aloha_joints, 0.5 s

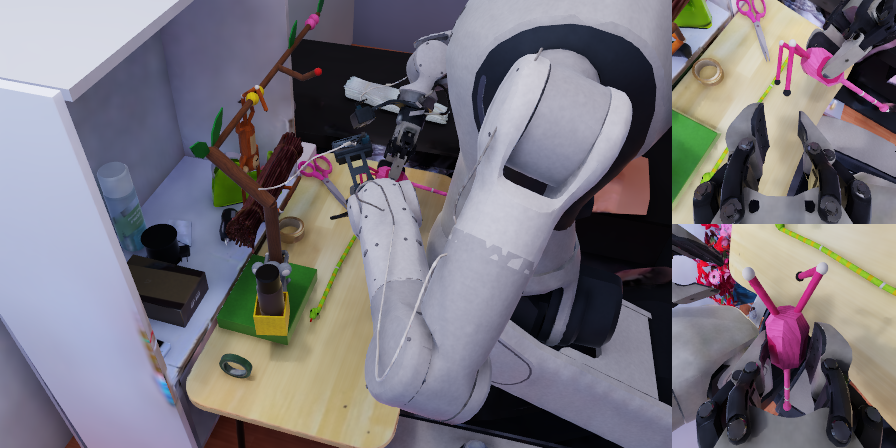R joints -121 -33 88 -121 -6 -6 57, 239 -158 170, 11 73 -67, 36 -66 -66, 38. L joints 75 -52 -21 -118 49 5 -28, 257 -56 200, 28 -78 -56, -86 -46 21, 29. Camera 53 802 957, 22 -69 -69, -95 -30 0
[1.302, -0.905, -0.368, -2.052, 0.855, 0.088, -0.492, 0.23, -2.112, -0.581, 1.540, -2.111, -0.096, -0.106, 0.998, 0.30]

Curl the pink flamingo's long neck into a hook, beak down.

[1.469, -0.677, -0.542, -2.100, 0.573, -0.037, -0.228, 0.24, -2.125, -0.629, 1.551, -2.101, -0.104, -0.394, 0.911, 0.00]
